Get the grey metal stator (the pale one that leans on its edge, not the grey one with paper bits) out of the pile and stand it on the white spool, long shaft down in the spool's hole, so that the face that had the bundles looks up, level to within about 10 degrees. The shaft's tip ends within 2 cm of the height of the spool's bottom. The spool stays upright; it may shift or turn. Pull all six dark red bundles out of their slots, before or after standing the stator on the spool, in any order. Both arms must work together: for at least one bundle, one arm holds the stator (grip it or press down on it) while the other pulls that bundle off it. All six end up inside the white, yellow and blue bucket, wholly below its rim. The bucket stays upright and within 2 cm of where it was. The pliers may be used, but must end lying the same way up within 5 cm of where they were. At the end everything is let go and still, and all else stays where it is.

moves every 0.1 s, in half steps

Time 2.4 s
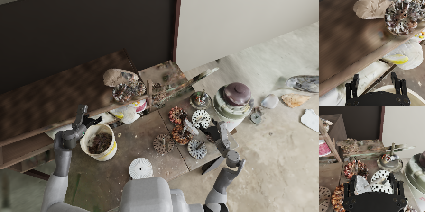C561 R566756366469528591594498533072e560783245 L401761380517560579598499480072e377748256

R496516500493508512462
R492534499489516523462
R484540499486518527474
R484540499484516527492e456502495
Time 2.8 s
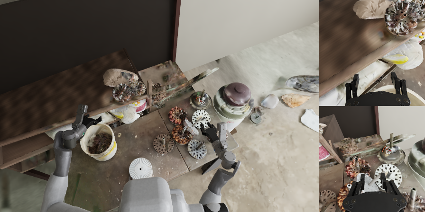C561 R565763366474531591596515522035e552783244 L401761380517560579598499480072e377748256

R484536501482516527500e462500500
R486538499480518525500
R484534499482518525500
R486532501485518523500
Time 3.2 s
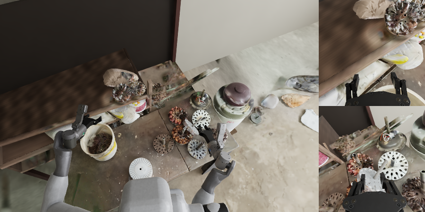C561 R563771366480540590594534506035e543783245 L401761380517560579598499480072e377748256

R486532501483520523500e466496502
R486532501483520523500e520502475
R486540497479518521500
R490550493475522520500
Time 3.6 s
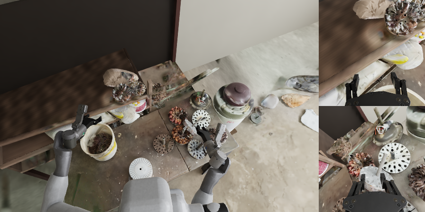C561 R561776366486546588587548489035e543783244 L401761380517560579598499480072e377748256

R490540493479514515500e525502492
R488534495483512515500e496500504
R496528498485514511500
R490520501487514513500
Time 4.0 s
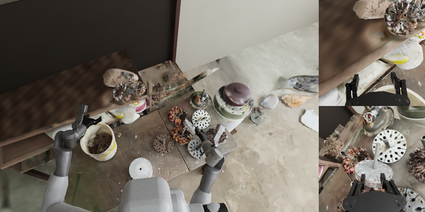C561 R560783365490556583580553474035e542783244 L401761380517560579598499480072e377748256

R492508503493508510500
R492508501496506508500
R496512500494508508500e498500502
R496514502494508508500e502500502
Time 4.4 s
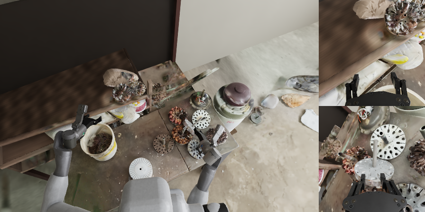C561 R559785365491559581575557467035e539783246 L401761380517560579598499480072e377748256

R496514502492508505500
R494514500492508507500
R492506501498504506500e514502497
R498502502e518502493
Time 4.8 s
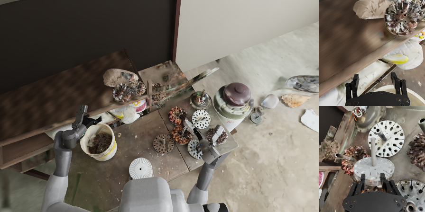C561 R558787365492561579571559462035e539783247 L401761380517560579598499480072e377748256

R502504498
hold
hold
R497522522
R493542544500502498500
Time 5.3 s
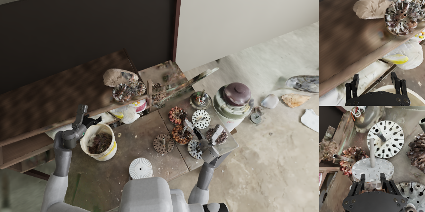C561 R558788367493561579571558461035e541783246 L401761380517560579598499480072e377748256

R491548552
R491532540e558502508
R496526534e564502508
R500526530
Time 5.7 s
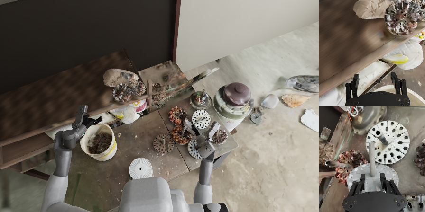C561 R557797376494561579571558461035e552783249 L401761380517560579598499480072e377748256

R494526528
R496514526e535496512
R499512520e542496509
R501512516
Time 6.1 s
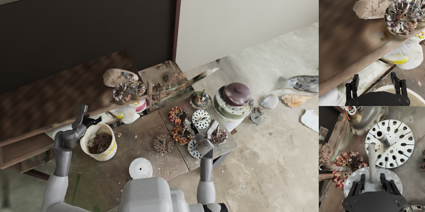C561 R557800380494561579571558461035e557783251 L401761380517560579598499480072e377748256

R497508514
R497506514
R499506514e524496507
R499506512e528496506
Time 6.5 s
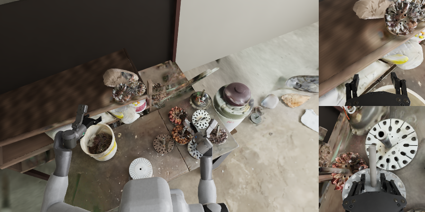C561 R556802383493561579571558461035e560782253 L401761380517560579598499480072e377748256

R501504510
R500500506
R500498504
hold
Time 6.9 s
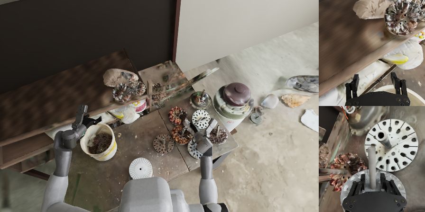C561 R556803384494562579572558461035e561782253 L401761380517560579598499480072e377748256

hold
R498496502
R498496502
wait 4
R500500500500502500466
R500500500500502500466
R498500500500500500479
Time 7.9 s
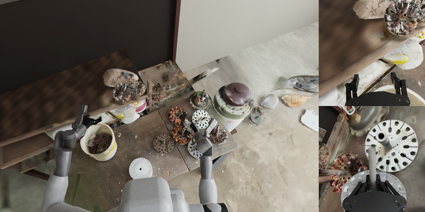C561 R557803384494561579571558460012e561782253 L401761380517560579598499480072e377748256

R498500500500500500489
R500500500500500500489
R500500500500500500489
R494470498512500501490
R490440495524500502490
R492416499536500502490
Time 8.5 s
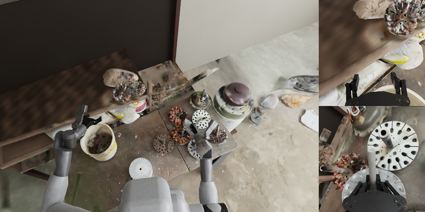C561 R555799382494555583572560465012e562782249 L401761380517560579598499480072e376747256

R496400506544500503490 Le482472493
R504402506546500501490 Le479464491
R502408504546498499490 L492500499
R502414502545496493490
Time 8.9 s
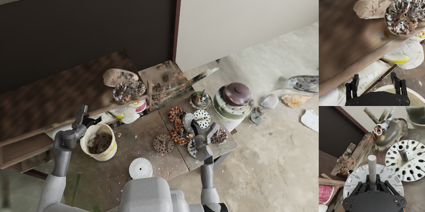C561 R555785383493529595572567484012e564782241 L401760380516560579598499480072e374744255

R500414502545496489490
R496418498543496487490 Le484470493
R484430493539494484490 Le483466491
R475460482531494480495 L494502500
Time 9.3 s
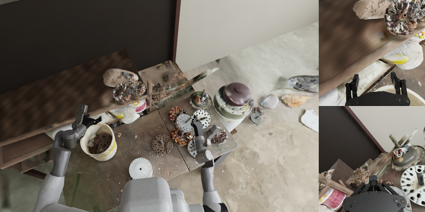C561 R554769383492502600578562505000e567781238 L401760380517560579598499480072e373741254

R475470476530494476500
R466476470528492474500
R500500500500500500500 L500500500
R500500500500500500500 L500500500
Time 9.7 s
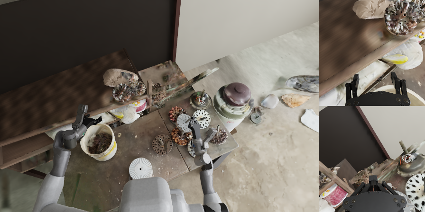C561 R550764380489489599584552515000e570780235 L402761380517560579598499480072e373741254

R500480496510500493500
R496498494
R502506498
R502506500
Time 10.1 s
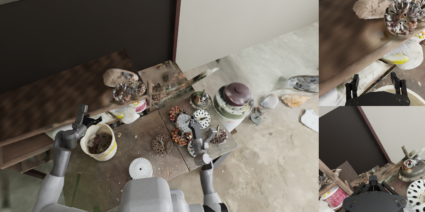C561 R549762379488486598585549517000e570780235 L402761380517560579598499480072e373740254

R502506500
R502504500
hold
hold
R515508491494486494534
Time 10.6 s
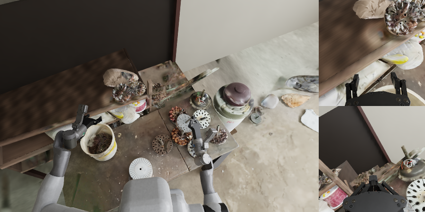C561 R549763379486487598585549519004e572779235 L402761380517560579598499480072e372740254

R529514482491472487534
R545518479489470481526
R541524483489468481507
R535534486489468481500
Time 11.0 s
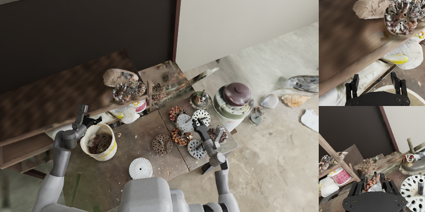C561 R555767375461497592583542536033e587772234 L402761380517560579598499480072e372740254

R533538488489470481500
R527546490489470481500
R524552494489468483500
R518554499489470483500
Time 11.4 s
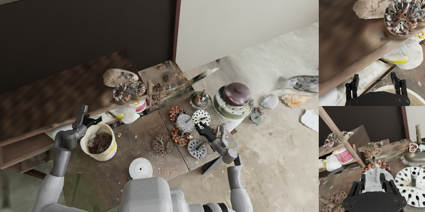C561 R559777372441509580577535553033e598764239 L402761380517560579598499480072e372740254

R512550503491474485500
R508538502493480490500e512490537
R506530504495486492500e504498530
R502524506496490496500
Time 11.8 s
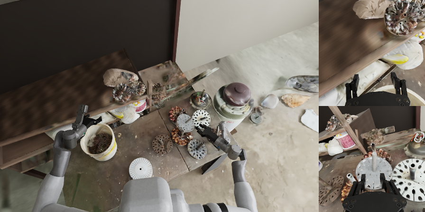C561 R560786372432518571572533561033e602762246 L402761380517560579598499480072e372740254

R500520504498490496500
R500516504498492496500
R500512504498494496500
R500512504498494496500
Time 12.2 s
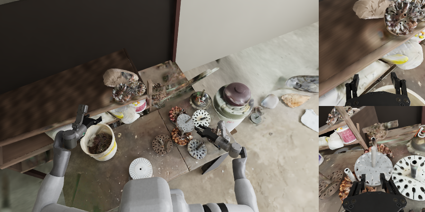C561 R560790372428521566569532565033e602761249 L402761380517560579598499480072e372740254

R500512504498494498500
R500510504500494498500
R500508502
hold
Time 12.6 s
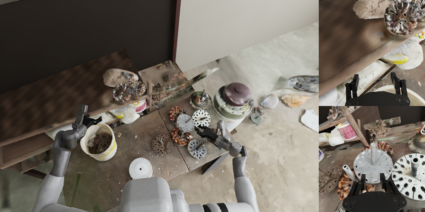C561 R560792372426523564568531567033e602761252 L402761380517560579598499480072e372740254

hold
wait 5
R481506521498498498500
R459512542
R449510551
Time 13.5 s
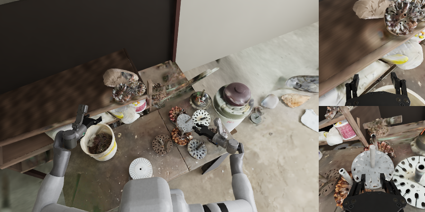C561 R556793376426524563567531567033e601762256 L402761380517560579598499480072e372740254

R466506536
R472506528
R472508526
R470508524
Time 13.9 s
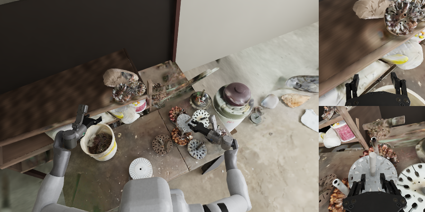C561 R549795383426524563567531567033e596764262 L402761380517560579598499480072e372740254

R477506521
R481506517
R485504513
R487504511
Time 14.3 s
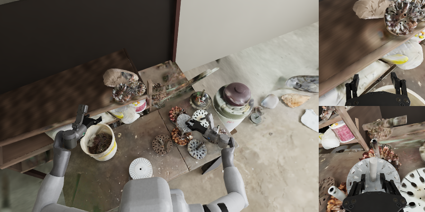C561 R545796386426524563567531567033e593765265 L402761380517560579598499480072e372740254

R489502511
R487504509
R489504509
R492502507
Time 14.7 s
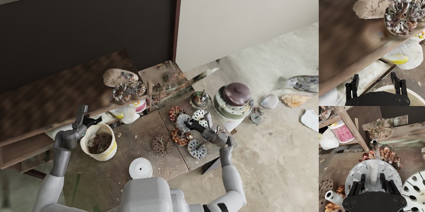C561 R543797387426524563567531567033e592766267 L402761380517560579598499480072e372740254

R496500506
hold
hold
hold
hold
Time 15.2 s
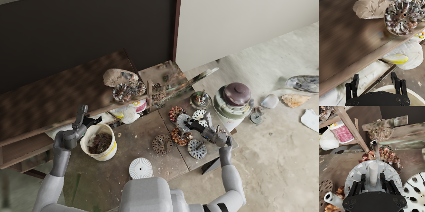C561 R543797388426524563567531567033e592766267 L402761380517560579598499480072e372740254

R498500500502500500467
R500500500502500500467
R500502500500500500479
R500502498500500500489
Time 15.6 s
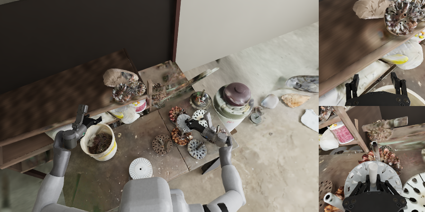C561 R543797388426523563567530568013e592766267 L402761380517560579598499480072e372740254

R500502498500500500489
R500502500500500500489
R512476499
R526452498500500502490
R536428500509500509490
R540404509521500515490 Le492484498
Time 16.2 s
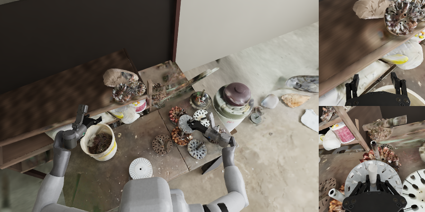C561 R547793386425522562566533568013e594765266 L402761380517560579598498480072e372740254

R533406512521502515490 Le492480498
R525406512523502515490 L500500494498502502500
R516400507529500518490 L509498489498506502500
R514394507531498518490 L511496489498506502500
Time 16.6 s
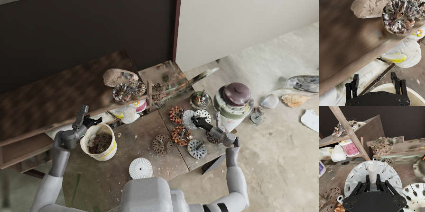C561 R551782387424509564564531571013e595764265 L402761379518560578598499478072e371738253

R506396504537500514490 L517496477496508504500
R498394502543502511490e478516503 L528496466494514506500e485464485
R496416500532500508490 L519496477496510504500e487464489
R483428487530500504490 L522494469494512508500
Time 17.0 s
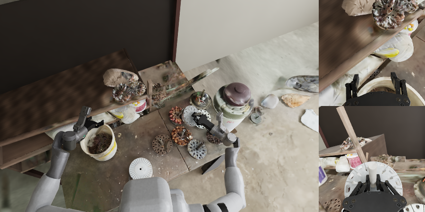C561 R550769386424491564562519576013e592767264 L407760373521564574596502471072e369733251

R472430474536500500490 L537494452491520509500
R470430474534498502490 L535492458494518508500
R466446470528498502490 L526494464494514508500
R458452461528498498490 L531494460492516507500
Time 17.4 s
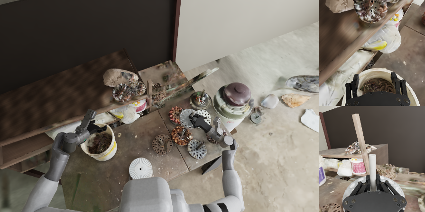C561 R543763380423482561561504579012e590769261 L414758365526570567591506459072e368729250

R447450451530496498490 L535492456492518507500e491464491
R466454468522498499490 L522496471496512504500e493466492
R468464468518498499490 L518494471496510504500
R458466459520498495490 L526496464492514505500
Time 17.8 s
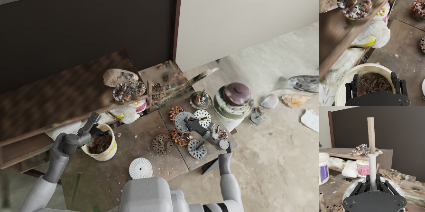C561 R535761373421479557559493580012e589771255 L419757358529574561586507450072e367725249

R445464448522496495490 L535494458492518507500
R462466466516498499490e483512479 L524496471496512506500
R462468466516498499490e483512479 L526496470494512504500e496478498
R458466459518498497490 L528496462492516505500e496474500
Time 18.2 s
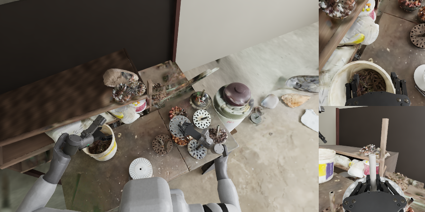C561 R526761365418479553557484581012e587773250 L425756351532578554580508440072e367722249

R447464449520496495490 L531490458492518507500
R462468464516496499490 L522494471496510506500
R462470464514496499490 L520494471496510506500
R455470457516498495490 L527496460492514505500
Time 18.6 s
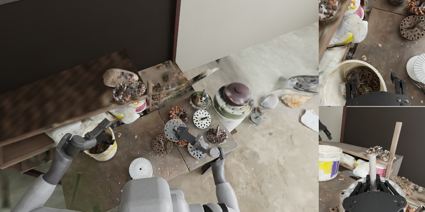C561 R517761357416480550554476581012e586774245 L430755344533582547573509432072e366717250

R441468444518494495490 L531492456492518505500
R460466461514496499490 L518492471496512504500
R462466466514498497490e487506483 L516494475496510504500
R454468459514496493490e485506479 L522496467494512506500
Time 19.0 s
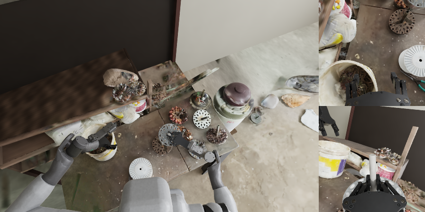C561 R509761350413483547550468581012e585774241 L434754338534585541567509426072e366711250

R445466446516494493490 L528494462492514505500
R462466464514496499490 L520494473496510504500
R462472464512496499490 L517494477496508504500
R455476457514496493490 L522498471494510504500
